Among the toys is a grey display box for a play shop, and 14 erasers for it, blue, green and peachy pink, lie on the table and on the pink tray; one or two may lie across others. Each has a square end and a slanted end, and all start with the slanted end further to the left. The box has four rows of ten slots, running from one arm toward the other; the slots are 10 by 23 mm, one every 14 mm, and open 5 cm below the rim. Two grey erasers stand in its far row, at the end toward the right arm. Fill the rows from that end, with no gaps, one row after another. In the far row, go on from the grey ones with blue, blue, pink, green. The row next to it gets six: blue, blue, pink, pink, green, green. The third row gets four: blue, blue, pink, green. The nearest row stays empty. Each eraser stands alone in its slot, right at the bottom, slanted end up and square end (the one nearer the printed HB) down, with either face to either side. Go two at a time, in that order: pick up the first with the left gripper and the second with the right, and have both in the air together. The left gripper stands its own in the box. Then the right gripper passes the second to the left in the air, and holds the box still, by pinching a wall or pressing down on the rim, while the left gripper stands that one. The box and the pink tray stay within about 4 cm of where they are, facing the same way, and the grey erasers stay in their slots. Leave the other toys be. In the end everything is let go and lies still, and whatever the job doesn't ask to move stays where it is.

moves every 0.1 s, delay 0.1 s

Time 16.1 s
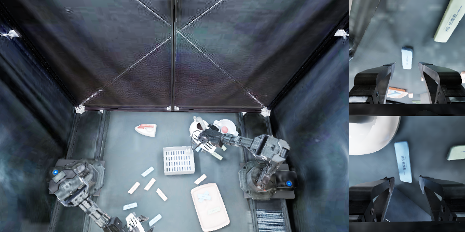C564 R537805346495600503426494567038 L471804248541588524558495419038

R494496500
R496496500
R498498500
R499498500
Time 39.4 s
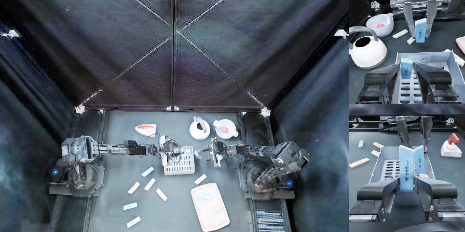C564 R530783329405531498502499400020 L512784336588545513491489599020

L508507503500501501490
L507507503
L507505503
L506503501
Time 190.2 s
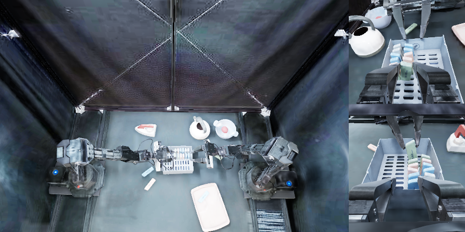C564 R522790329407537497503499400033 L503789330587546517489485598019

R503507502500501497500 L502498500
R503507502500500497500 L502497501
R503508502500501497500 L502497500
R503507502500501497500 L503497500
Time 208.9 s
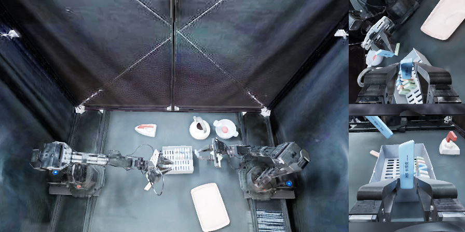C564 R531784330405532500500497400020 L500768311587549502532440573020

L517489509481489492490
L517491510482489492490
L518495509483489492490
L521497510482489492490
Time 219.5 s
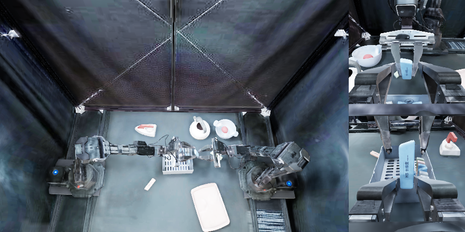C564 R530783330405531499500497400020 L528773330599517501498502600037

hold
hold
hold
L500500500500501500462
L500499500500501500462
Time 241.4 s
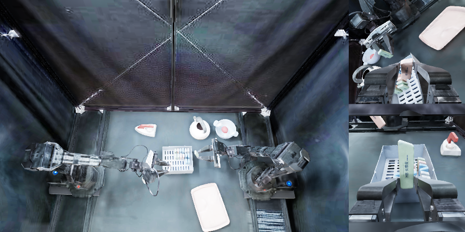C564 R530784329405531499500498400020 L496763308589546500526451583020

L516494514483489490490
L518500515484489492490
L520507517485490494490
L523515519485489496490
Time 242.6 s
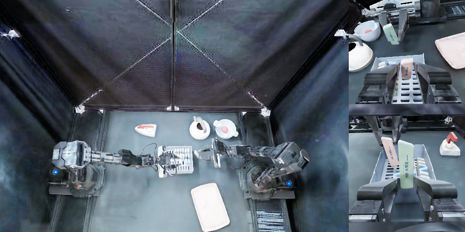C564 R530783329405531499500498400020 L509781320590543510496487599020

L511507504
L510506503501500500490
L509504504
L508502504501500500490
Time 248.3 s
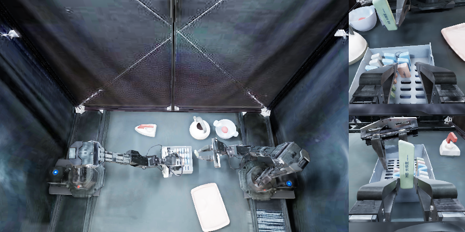C564 R530783329405531499500498400020 L514793322587547510495487599029

hold
hold
L501492500501500498500
L501483500501500496500
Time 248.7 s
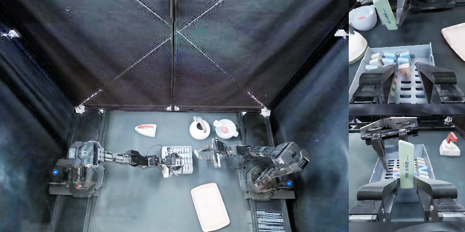C564 R530783329405531499500498400020 L514793322587547511495487599029

L501479499501500495500
L499479499501500496500
L504479504498501493500
L509478508496501490500
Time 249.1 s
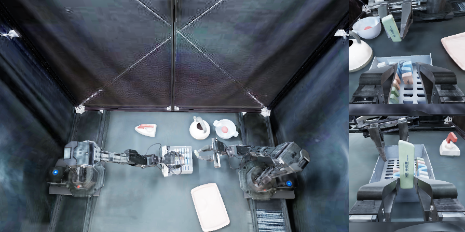C564 R530783329405531499500498400020 L514785322590542511494488599029

L513476515494502487508
L516471520493502484508
L518475519493504486508
L520481515494505488500
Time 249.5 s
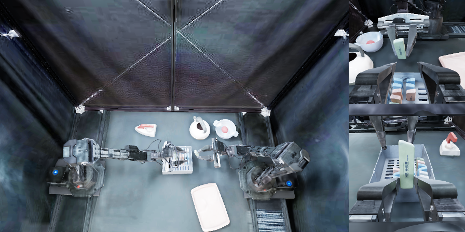C564 R530783329405531499500498400020 L518776326596528506495497600037

L519491510497504493500
L517498505499502496500
L515501502
L510502502
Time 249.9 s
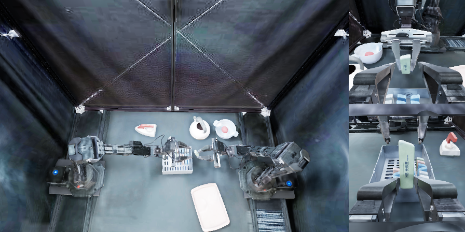C564 R530783329405531499500498400020 L524772329598519501498502600039

L509503501500501499500
L510504501
L512504501
L512504501
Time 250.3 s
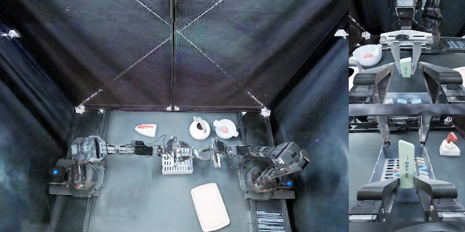C564 R530783329405531499500498400020 L526772329598518501499501600039

L509504501
L506504500
L504504500
L504502500
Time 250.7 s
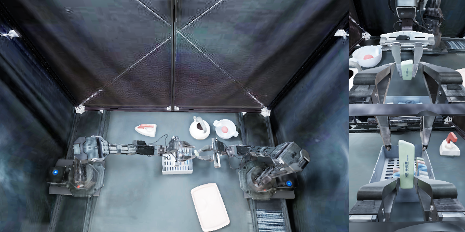C564 R530783329405531499500498400020 L528772330598518501499501600039

L504503499
L504502500
L503502500
L502501499
L501501498
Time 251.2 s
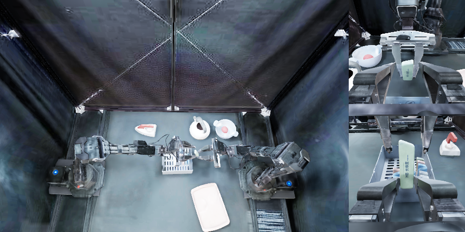C564 R530783329405531499500498400020 L529773330598518501499502600039

hold
hold
hold
L499500501500500499460
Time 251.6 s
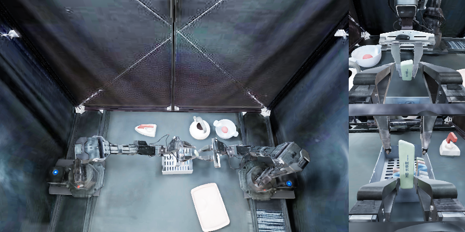C564 R530783329405531499500498400020 L529773330598518501499502600039

L499500501500500499460
L500499501500500499475
L500500500500500500481
L499500501500500500481
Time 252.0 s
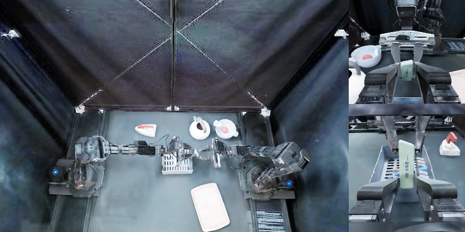C564 R530783329405531499500498400020 L529773330598518501499502600019

L499500500500500500481
R500500500500500500514
R500500500500500500514
R500500500500500500511
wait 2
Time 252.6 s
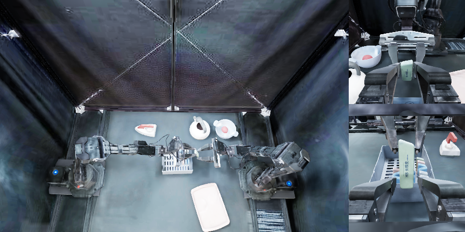C564 R530783329405531499500498400032 L529773330598517501499502600019

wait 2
R501501500 L493497499
R502501500 L486494500
R503502499499501500500 L479492495503498503490
R504503499 L475492492505496504490
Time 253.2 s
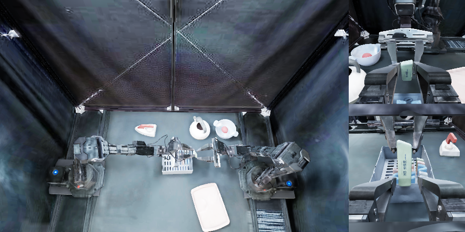C564 R530783329405531500500497400032 L526773329598519501499502600019

R494507499500499496500 L470495486507496507490
R484508499501498493500 L466498479508497509490
R483507498501498494500 L473499483506498507490
R482507498502498495500 L473501484505499508490
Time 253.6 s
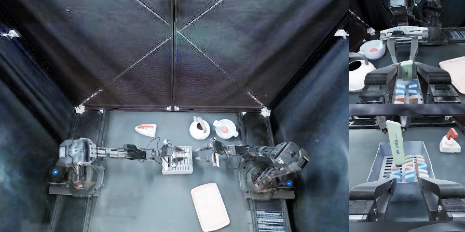C564 R528785330406535499500497400032 L516771325596526507495492600019

R481510500501498494500 L468505484506498511490
R484511500501498496500 L475513488505499511490
R490512499 L486522491501500510490
R495511500 L497528499500499508490
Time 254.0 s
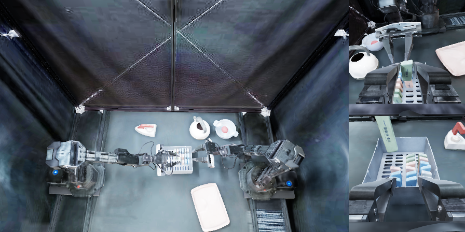C564 R523789329409541498501498400032 L508773320593536510495484599019

R496508499 L502528503499499507490
R498509498 L504525503499499506490
R500508498 L505520503500499504490
R500507498 L507515503
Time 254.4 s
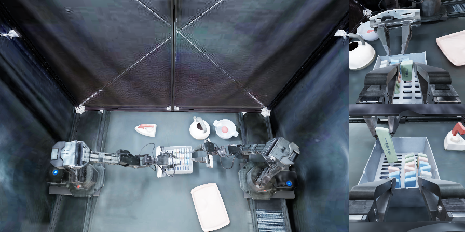C564 R522790330408538499501498400033 L507781320590543511495485599019

R501507498 L507512502500500502490
R501507498501499497500 L506508502
R501507497501499497500 L505508502
R501507498501499497500 L505508503500500502490
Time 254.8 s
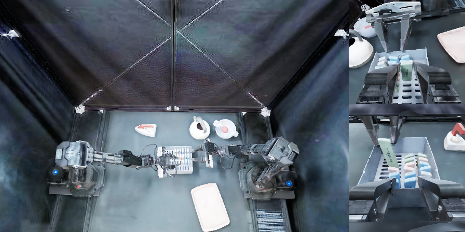C564 R522790330408538499501498400033 L508785321589545511496484599019

R501507498501499498500 L506509504
R502508497501498497500 L506510504
R502507498 L504508504
R502507497501499497500 L503503504
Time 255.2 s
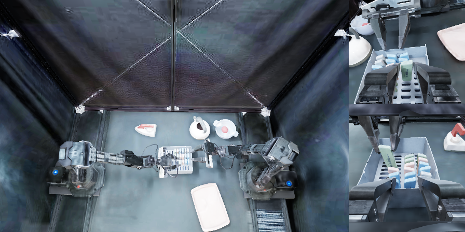C564 R522790330407538499501499400033 L509787320588546510497484599019

R502507498 L503502504
R502507498 L503501504
R502508497 L503501503
R502507497 L503501504
R502507497 L502501503
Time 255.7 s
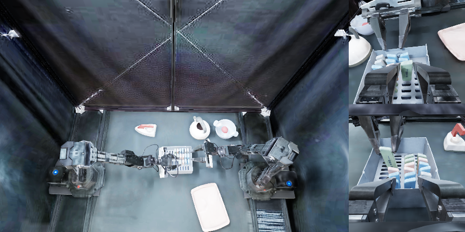C564 R522790330408538499501499400033 L509788321588546510496484599019

R502508497 L501501502
R502508497
R502508497
R502507498
R502507497
R502507498
R502507498
R502507498 L500501499
R502507498 L501502499
R502507498 L501504500
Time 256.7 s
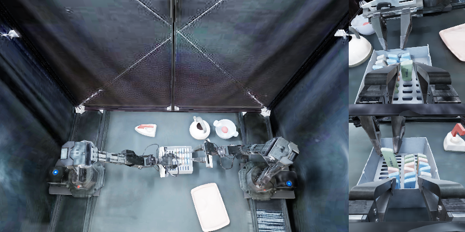C564 R522790330408538499501499400033 L510788322588546511496484599019

R502507498 L500504499
R502507498 L499504500
R502507498 L499504499500500501490
R502507498 L499504500
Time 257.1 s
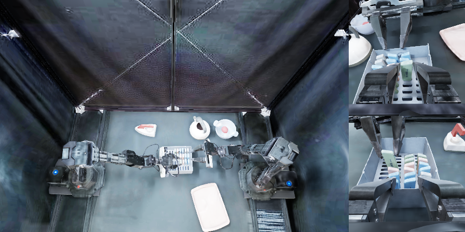C564 R522790330408538499501499400033 L510789322588546511496484599019

R502507498 L499505500
R502507498 L499505500
R502507498 L499505499
R502507498 L499505499
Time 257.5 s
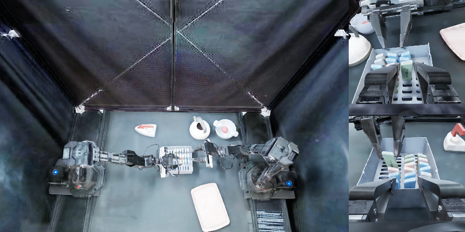C564 R522790330408538499501499400033 L510790322588546511496485599019

R502507498 L499506500
R502507497 L499505500
R502507497 L498506500
R502507498 L499505499
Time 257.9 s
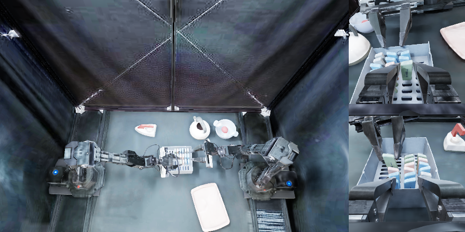C564 R522790330408538499501499400033 L510791322588546511496485599019

R502507498 L499505499
R502507498 L498504500
R502507498 L499502499
R502507498 L499502499
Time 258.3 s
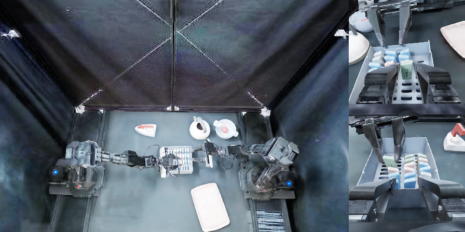C564 R522790330408538499501499400033 L511792322588546511496485599019

R502507498 L498502499
R502507498
R502507498 L498501499
R502507497 L498501500
R502507498
R502507498 L498502500
R502507498 L498501500
R502507498
R502507498
R502507498 L499501499
R502507497
R502507498 L499501499500500501514
R502507497 L499501499500500501510
R502507498 L500500500500500500507
R502507498 L501498499
R502507498 L501498499
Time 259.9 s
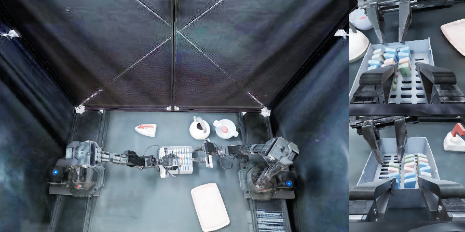C564 R522790330408538499501499400033 L510793322587547511496485599028

R502507498
R503507498 L501491500500500498500
R502507498 L501483500500500496500
R501503497501499499500 L500477500500500495500
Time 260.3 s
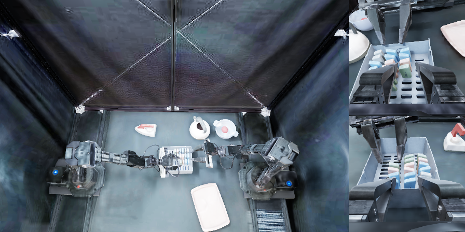C564 R522790330408538499501499400033 L510792322588546511495485599028

R500499499 L500476500500500495500
R500495498502499500500 L490480499500500497500
R501491498503499502500 L480483500
R501485498504499504500 L470484501500498499500
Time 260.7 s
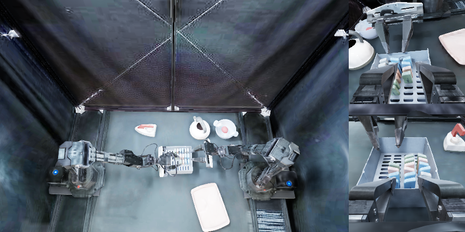C564 R522790330408539499501500400033 L508784321590542511495484599028

R502480498504499505500 L465482502
R501483498503500504500 L473489503500498499500
R510482499503502504500 L478491503
R517482500503503504500 L480494503500499499500
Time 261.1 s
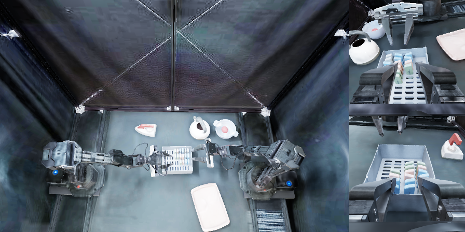C564 R522785330407535500502504400033 L499778321591540512494484599028

R519482500503504504500 L482494504
R513489501502503503500 L488497504
R511491499501502503500 L495500503
R510491501501503503500 L498503502
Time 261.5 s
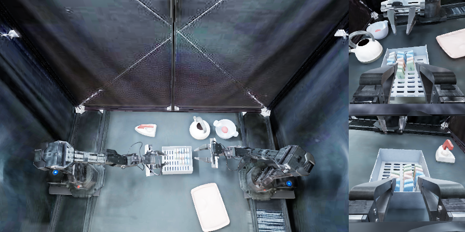C564 R527780329405532504498508400033 L493775321591539513493484598028

R510489501502503503500 L499504502
R509491501502502502500 L499504502
R509494501501502502500 L499504502
R508495501 L499504502
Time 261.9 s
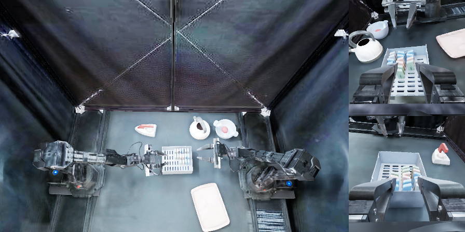C564 R531777329405529507495510401033 L493775322591539513493484598028

R507494500501502502500 L500503501
R507494500 L500503501
R504496500
R502498501
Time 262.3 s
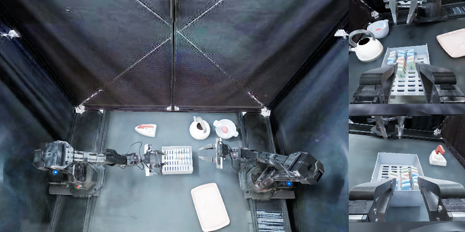C564 R533775329404528509494511401033 L493776322591539513493484598028

hold
hold
hold
hold
hold
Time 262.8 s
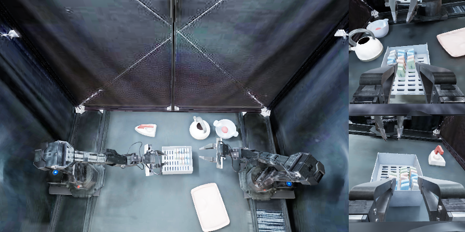C564 R533775329404527510493511401033 L493776322591540513493484598028

hold
hold
hold
hold
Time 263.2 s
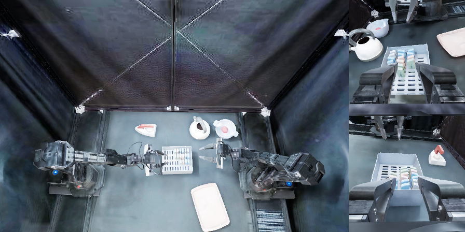C564 R533775329404528510493511401033 L493776322591540513493484598028

hold
hold
hold
hold
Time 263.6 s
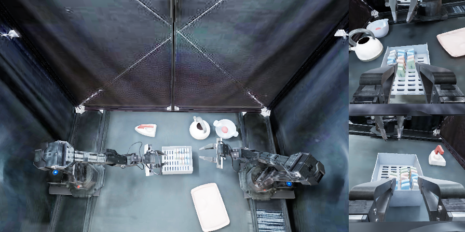C564 R533775329404527510493511401033 L493776322591540513493484598028

hold
hold
hold
hold
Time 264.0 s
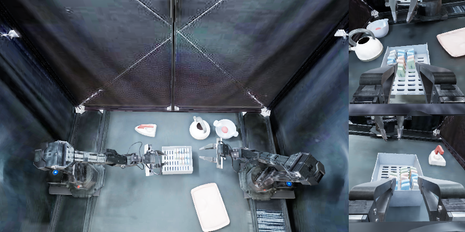C564 R533775329404527510493511401033 L493776322591540513493484598028

done
